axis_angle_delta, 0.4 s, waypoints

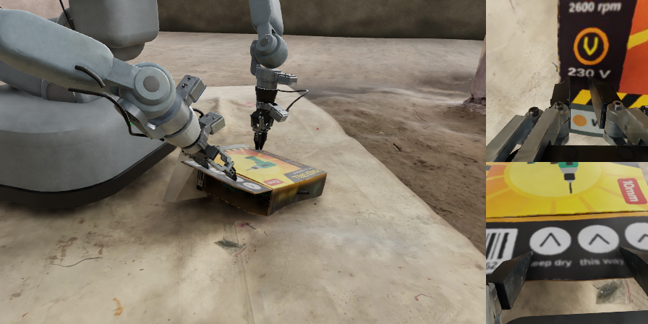R 337 -161 158, 22 59 -78, 92 -38 -3, 88. L 338 169 98, -8 -10 -99, -34 -93 12, 19. Camera 627 -885 532, -28 87 -41, 95 31 0

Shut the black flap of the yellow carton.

right position: 0.4 2.2 -6.7; rotation: -0.37 0.86 -0.34 0.5; gripper: 8.7
left position: 0.0 0.0 0.0; gripper: 2.0
